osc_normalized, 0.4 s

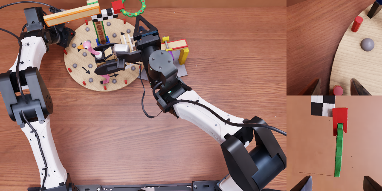R 469 11 292, 97 26 0, -3 9 100, 49. L 614 294 44, 60 -33 -73, -45 -89 3, 30. Camera 48 24 895, 32 -2 -95, -3 -100 1

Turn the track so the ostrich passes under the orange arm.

[-0.043, -0.032, -0.048, -0.023, 0.025, -0.009, -0.11, 0.002, -0.002, -0.001, 0.000, 0.000, 0.000, 0.33]
